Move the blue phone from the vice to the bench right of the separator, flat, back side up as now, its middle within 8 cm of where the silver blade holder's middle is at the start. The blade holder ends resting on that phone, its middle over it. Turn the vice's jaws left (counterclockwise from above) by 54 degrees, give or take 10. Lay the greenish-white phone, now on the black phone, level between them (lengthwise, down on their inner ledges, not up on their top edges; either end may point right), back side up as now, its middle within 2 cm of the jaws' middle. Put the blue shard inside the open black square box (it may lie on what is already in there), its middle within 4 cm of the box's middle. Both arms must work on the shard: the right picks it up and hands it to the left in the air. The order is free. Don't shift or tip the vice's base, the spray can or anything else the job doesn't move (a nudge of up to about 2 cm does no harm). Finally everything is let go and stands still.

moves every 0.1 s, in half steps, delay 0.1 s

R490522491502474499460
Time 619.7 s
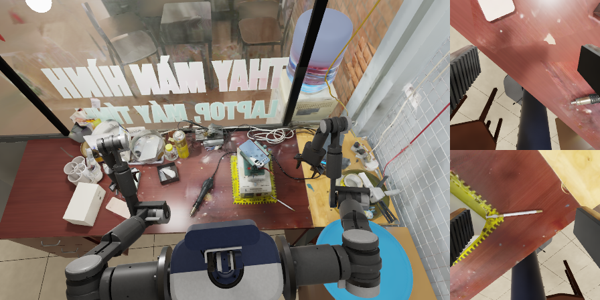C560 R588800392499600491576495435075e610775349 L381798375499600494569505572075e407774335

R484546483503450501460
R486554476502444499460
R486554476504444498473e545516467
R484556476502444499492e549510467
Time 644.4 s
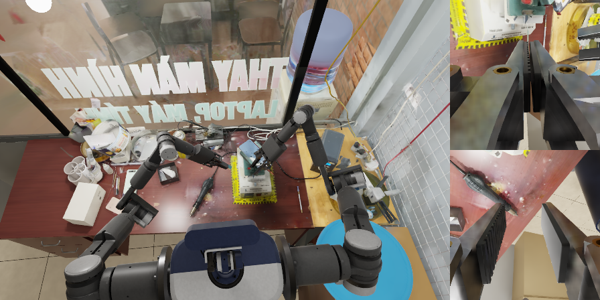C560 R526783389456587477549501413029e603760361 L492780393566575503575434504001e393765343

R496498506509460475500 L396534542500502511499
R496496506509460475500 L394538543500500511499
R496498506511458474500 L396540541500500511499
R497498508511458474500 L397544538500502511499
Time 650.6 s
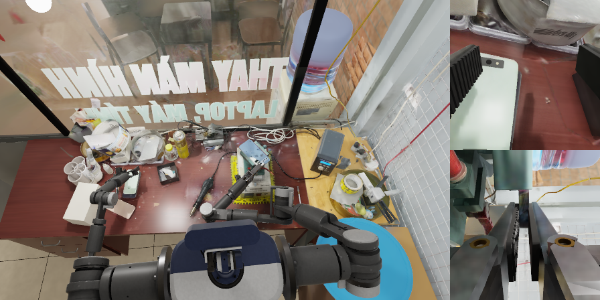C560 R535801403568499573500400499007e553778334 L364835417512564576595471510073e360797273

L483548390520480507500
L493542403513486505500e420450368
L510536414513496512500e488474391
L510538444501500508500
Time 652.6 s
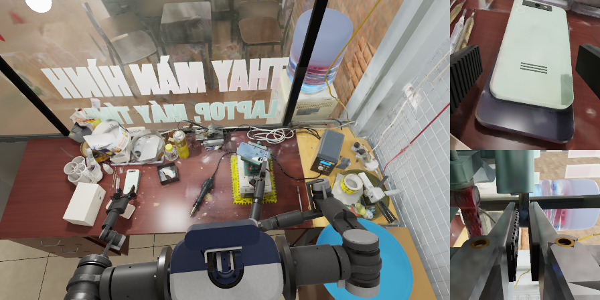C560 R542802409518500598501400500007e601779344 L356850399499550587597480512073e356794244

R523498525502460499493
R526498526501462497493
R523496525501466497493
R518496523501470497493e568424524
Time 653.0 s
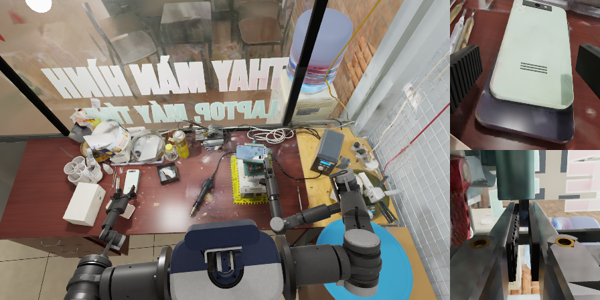C560 R544802414487499599502400500007e624767349 L356850399499550587597480512073e356794244

R517496515501482497493e534444521
R509492511503490497493
R504488505504496498493
R503482503
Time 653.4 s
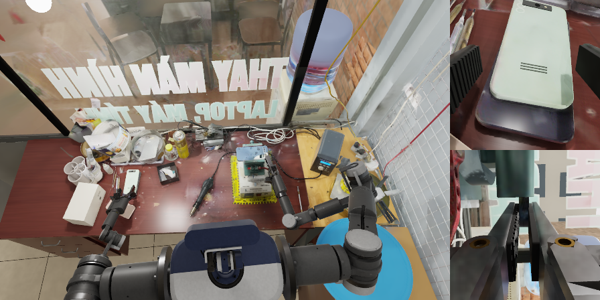C560 R546801416474499597500400500007e632756352 L356850399499550587597480512073e356794244

R503476501503502503493
R504472500506502504493e489488515 Le489494500
R522476500505514502493e479496513 Le487494501
R539480499504524500493
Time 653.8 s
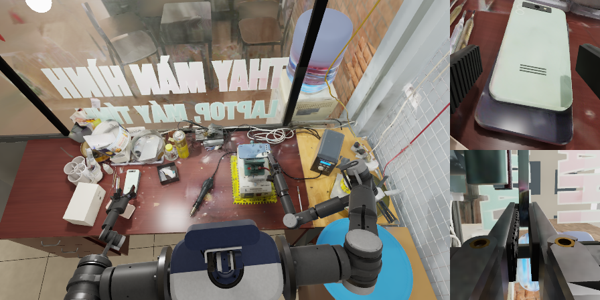C560 R549797416478496597500400496007e632755353 L356850399499549587597480512073e355793244

R559482497503534501493
R578484496503544501493
R578492490502548504493
R577502483497548503493e452530500
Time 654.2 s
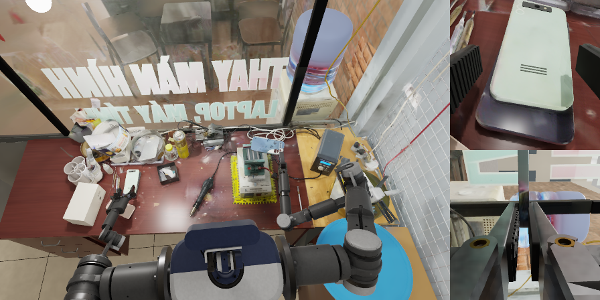C560 R564793416507493600499400493007e626760352 L356850399499549587597481512073e355793244

R576516475493548505493e451526501
R570522469492548506493
R568530466490546506493
R567530468490544506493
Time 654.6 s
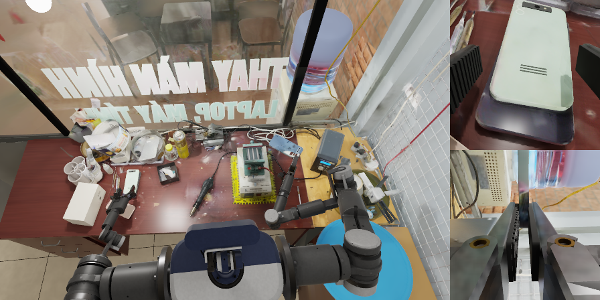C560 R582796410543499590500400499007e618767351 L356850399499549587597480512073e355793244

R538518482494526502493
R507506495500506500493
hold
Re496494506
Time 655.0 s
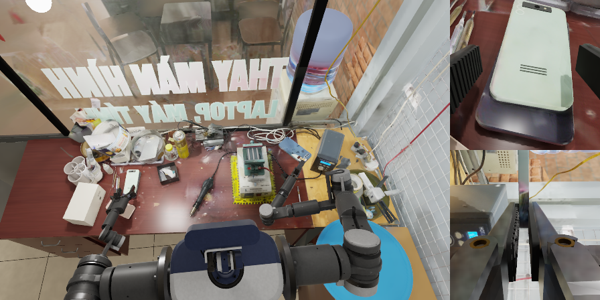C560 R588799407556503583501400502007e615770349 L356850399499549587597480512073e355793244

Re497494508
R499496503
hold
hold
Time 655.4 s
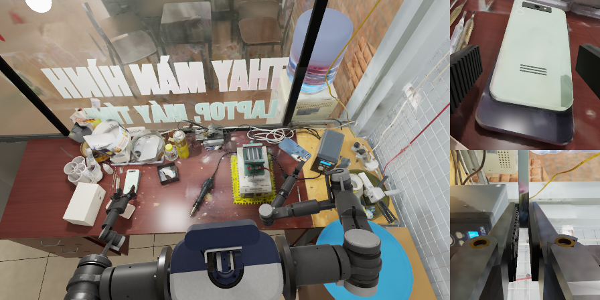C560 R588800407556503583502400502007e614770350 L356850399499549587597480512073e355793244

hold
R498512494498504505493e491504499
R497544482496514517493e471520492
R491584458492528529493e445538482
R484616429488542535493e423550471
R471632397484550539493e409554462
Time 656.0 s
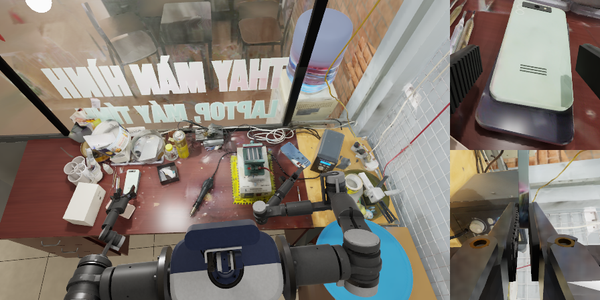C560 R588812401567515573518402504007e607775347 L356850399499549587597480512073e355793244

R457632368481556538493e403552453
R449620348481558532493e401548448
R443596346479554524493e412538449
R449564370481542516493e431526459
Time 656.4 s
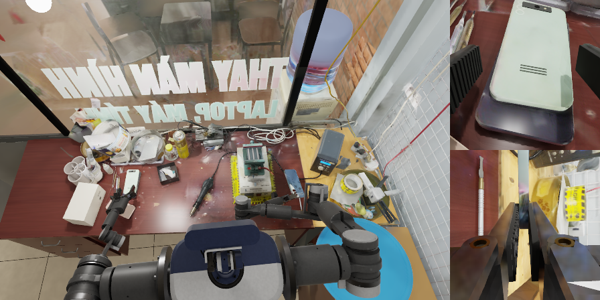C560 R580838373583542537544410502007e589784339 L356850399499549587597480512073e355793244

R463536416487526510493e457514474
R485514467495510504493e483506490
R495502493
hold
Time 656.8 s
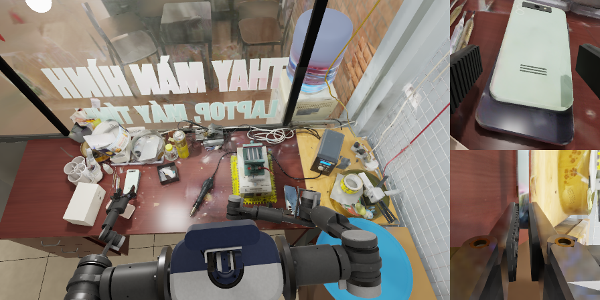C560 R574845358585549520550413501007e580788333 L356850399499549587597480512073e355793244

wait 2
R500502500
R499504498
R497504499
R497504499
R497504499
R499504498499498498493
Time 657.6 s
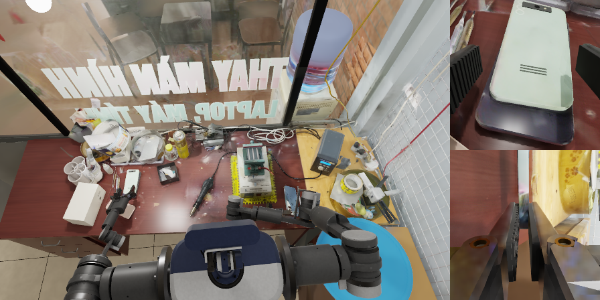C560 R574845358585549520550413501007e580788333 L356850399499549587597480512073e355793244

R498504496
R497504497
R497504499
hold
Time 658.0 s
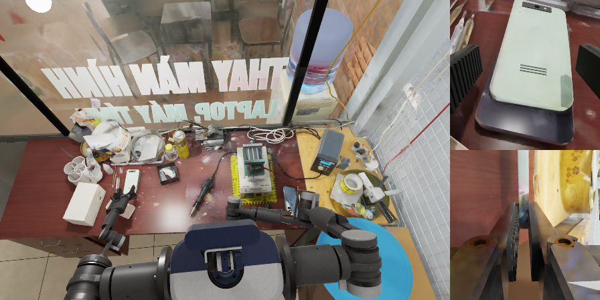C560 R573846358585549520550413501007e579788332 L356850399499549587597480512073e355793244

R499504498
R500506500
R500506500
R500504500
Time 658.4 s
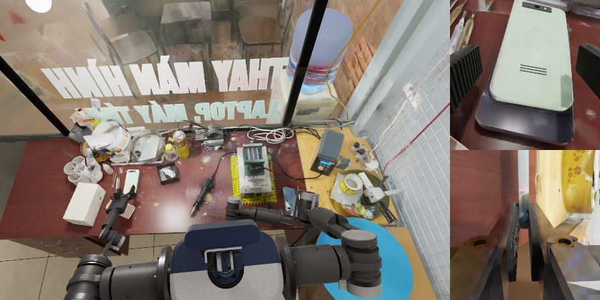C560 R573847358585549520550413501007e579788332 L356850399499549587597480512073e355793244

hold
R500504500
R500506500
R499506498
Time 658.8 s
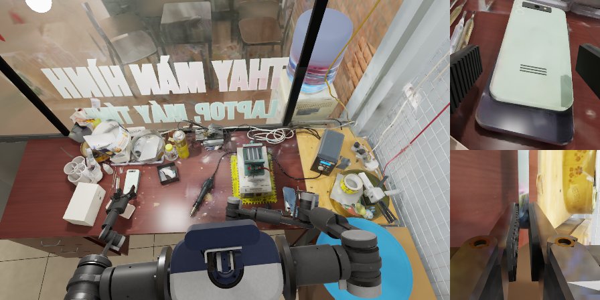C560 R573848358585549520550413501007e579788332 L356850399499549587597480512073e355793244

R500504500
R500504500
R500504500
R500504500
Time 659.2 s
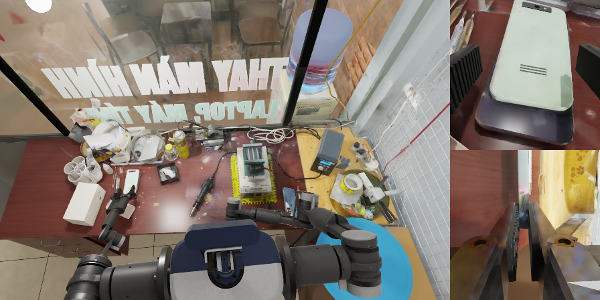C560 R573849358585549520550413501007e578789331 L356850399499549587597480512073e355793244

R500504500
R500506500
R500504500
R499504498
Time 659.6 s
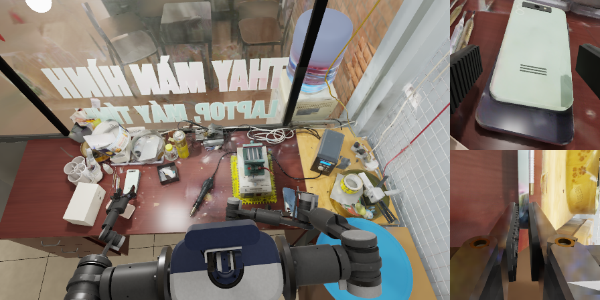C560 R573850358585549520550413501007e578789331 L356850399499549587597480512073e355793244

R500506500
R500506500
R500504500
R500500500
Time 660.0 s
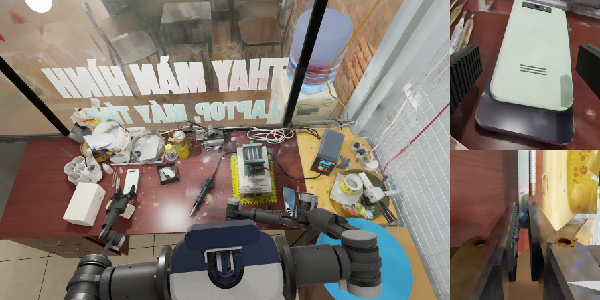C560 R573850358585548521549413500007e578789331 L356850399499549587597480512073e355793244

hold
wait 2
R494504500500500504514 L501508497
R487508499500500511512 L502516495500502500500
R483508501501500513510 L505512496
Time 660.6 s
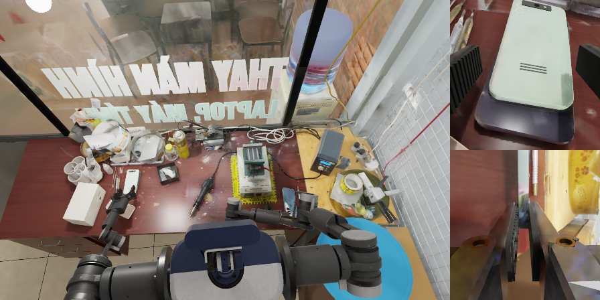C560 R572851358584550521551414501012e578789331 L357851399500549587597480512073e355793244

R486508502500500511500 L506504500499502503500
R486508502500500511500 L508502499500502504500
R485506500501500513500 L508502499500502506500
R485506500501500513500 L508504499501506513500
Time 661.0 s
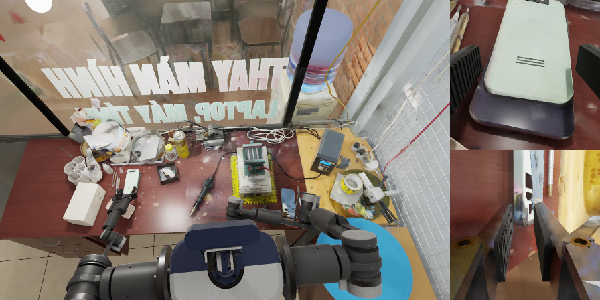C560 R568853358579558521559419501017e580789331 L358852399500549587598483510073e356793244

R485508500500500511500 L507506497501510519500
R491506499500500506500 L505508496500510522500
R498500501 L505508496498510522500
R502500499 L504504498498506512500e492496501
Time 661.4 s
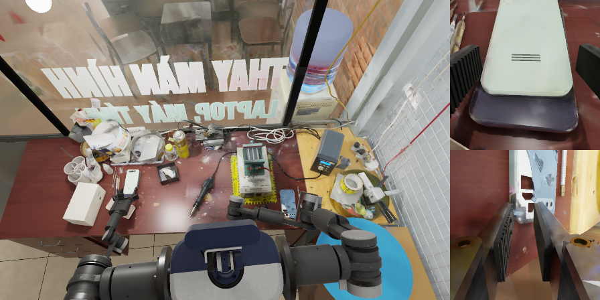C560 R566854358575563521564423502017e581790330 L359853398498549587600499503073e357794244

hold
hold
hold
hold
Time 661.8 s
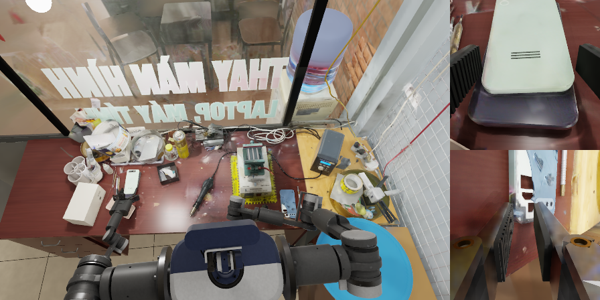C560 R566854358575563521564423502017e581790330 L359853398498549587600501502073e357794244

R491488499 L500500500500500500460
R483476496 L500500500500500500460
R496476506496502512500 L499502498500500500460
R514478518494504526500 L500500500500500500460
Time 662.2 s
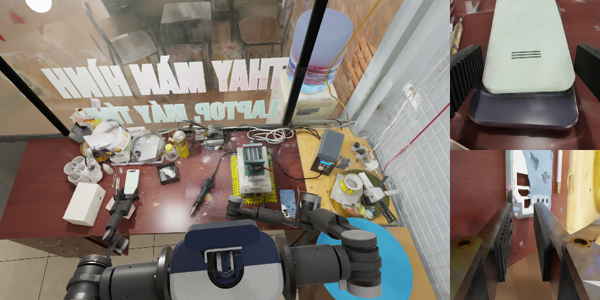C560 R564851357574564520565424502017e583789331 L359853398498549587600501501070e356794244

R542484535494506537500 L500494500500500500460
R561494544492506544500 L500488500
R576494549492508544500 L500480500
R576494544492508544500 L501472502
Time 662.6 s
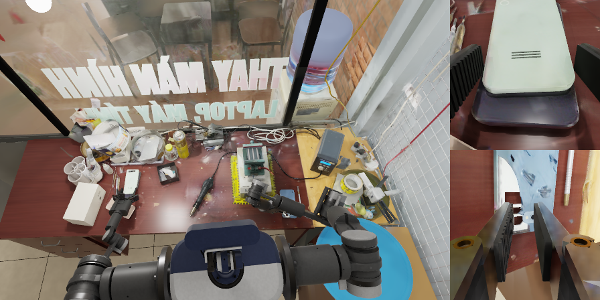C560 R571849363552585513585447505017e605786334 L359852398498550587600501502070e355793244

R579498545492508544500 L500468506
R582498547491510542500e661436477 L500466511
R581508545493510540500e646428472 L499480507
R584516546493508535500 L501494502
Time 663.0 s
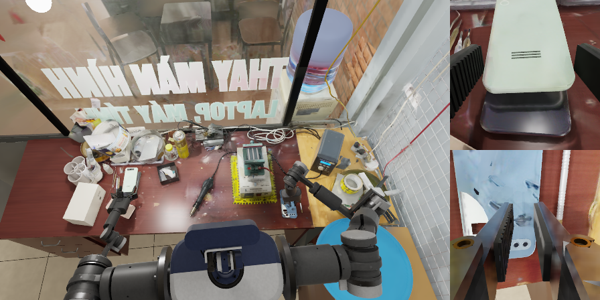C560 R584849374515599504599485503017e637777329 L359846399498550587600501502070e351791244

R568518535493508525500
R551520518494506518500 Le486492503
R526512511499504509500 Le486492503
R515504500e511488500
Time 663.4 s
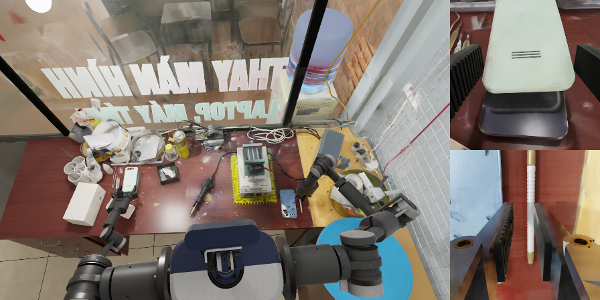C560 R594853379500600500600500500017e652770323 L359846399498550587600501502070e350790244

Re504492505
hold
hold
hold
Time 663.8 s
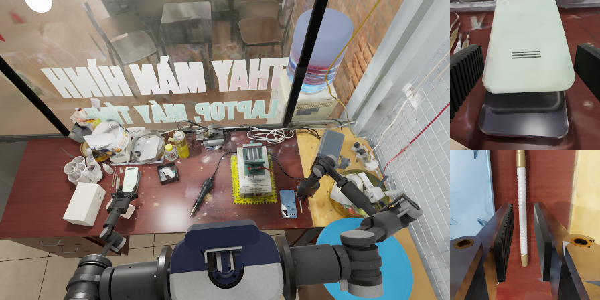C560 R594853379500600501600500500017e653769323 L359846399498550587600501502070e350790245

hold
hold
hold
R500510500500498500500 L505460507511504500490
R498520501 L512420513523506499490
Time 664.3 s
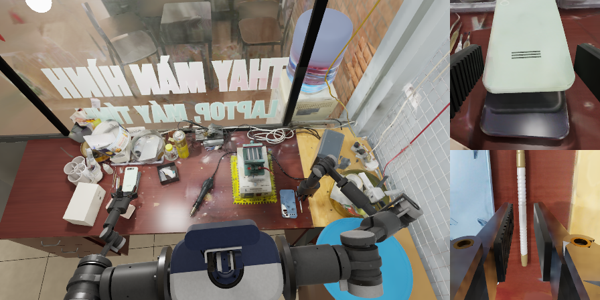C560 R594854380500600501600500500017e653769323 L361843400500547588600501500070e350790244

R497520499 L518402518525508498490
R499518498 L525402524523512497490
R499514498 L530400537519516499490
R499512498e502492506 L534404547515518500490
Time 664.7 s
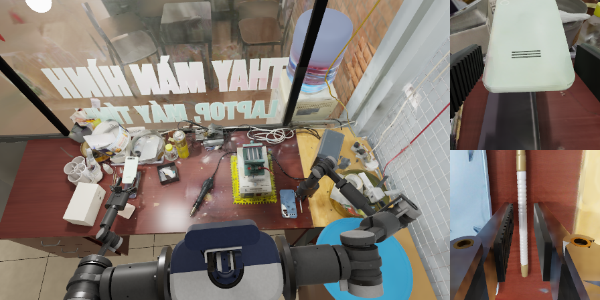C560 R594857380500600501600500500017e652770323 L365825404507533594600499493070e350789243

R499508498e506488508 L540408561512520502490
L538422571505520502490
L553420567505522502490
L568422554505522502490
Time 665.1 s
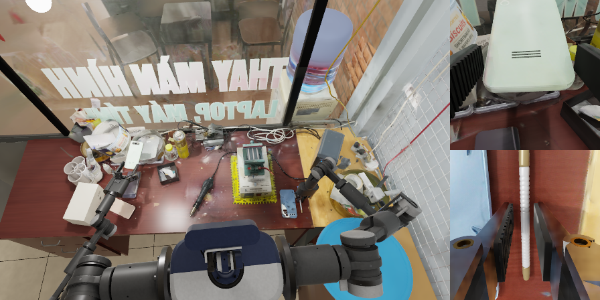C560 R593858379500600500600500501017e653769323 L374807417521526594598500479070e337782256

L585430539503524501490e442442584
L593436531501524502490e448438584
L600450524502524504490
Re506486508 L603452525502526504490
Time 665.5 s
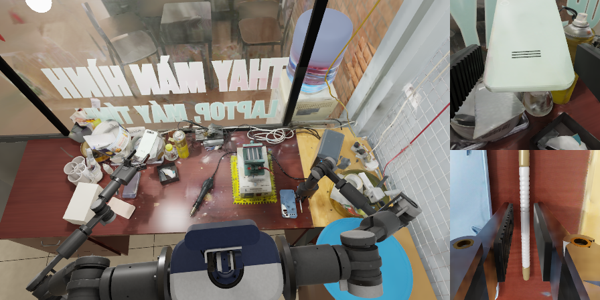C560 R593858379500600500600500501017e653769323 L392794424537525590593500462070e326771274

Re506484510 L610464522501526502490
L610468520502526504490
L612478510499524503490
L614484503499524503490
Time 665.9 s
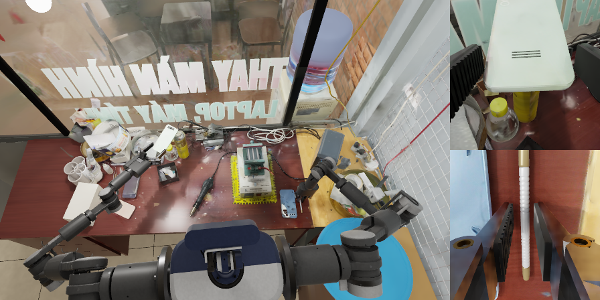C560 R593858379500600500600500501017e653767324 L416789427552527581584501446070e323762292

L617482500499526503490
L617486495498526505490
L615488492498528505490
Re506484510 L617484489500528504490
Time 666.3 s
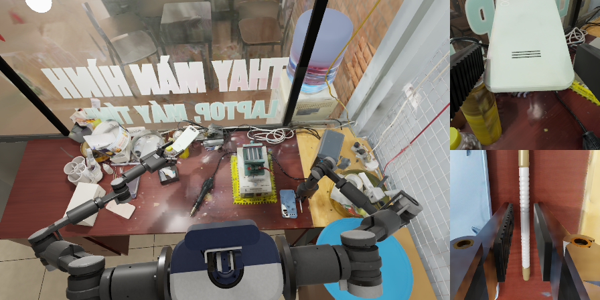C560 R593858379500600500600500501017e654767324 L443787426568530567570500429070e327754310

Re506482510 L614490483499528507490
R503498503 L615488481497528508490
L632494459492534506490e563510563
L650492439492538506490e570512566
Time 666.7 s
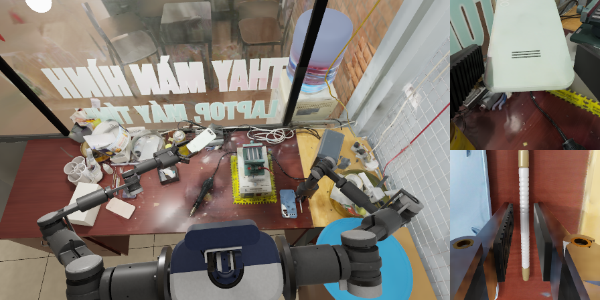C560 R593858379500600500600500501017e654765325 L458788424574535557560504420070e334750323

L656488447494542507490e584500578
L641484475493538505490
L624490501496534506490
Re506486508 L620496509499534507490e633528562
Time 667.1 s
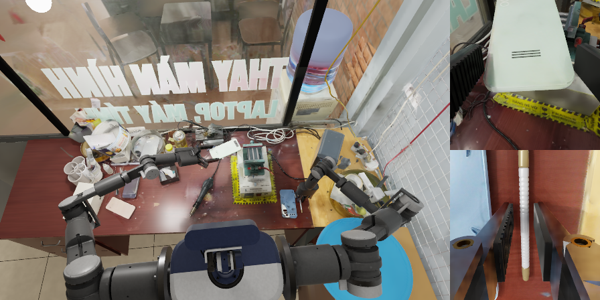C560 R594858379500600500600500501017e654765325 L487789416585543532534502406070e351750337

Re506486508 L619502512496532506490e658548548
L627502509495534504490
L605506509498528505490
L585500513499522503490e638478530
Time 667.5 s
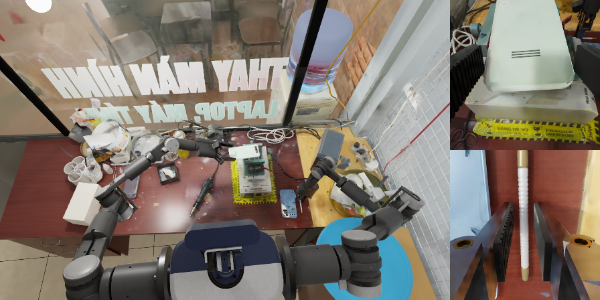C560 R594858379500600500600500501017e655763326 L509792418587549509509502400070e380752349

L556508505498514501490e598492512
L535518501497506499490
L513512501
Re502490506 L503504501
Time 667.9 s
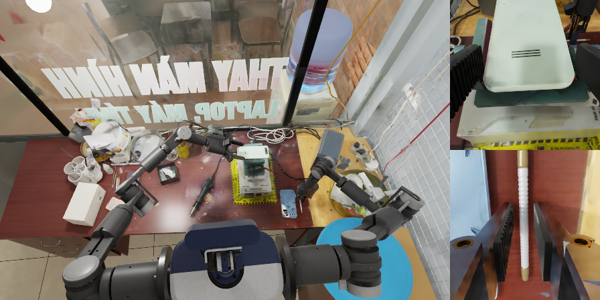C560 R594858379500600500600500501017e655763326 L518794419586550501500502400070e397750352

Re502490506
hold
hold
hold
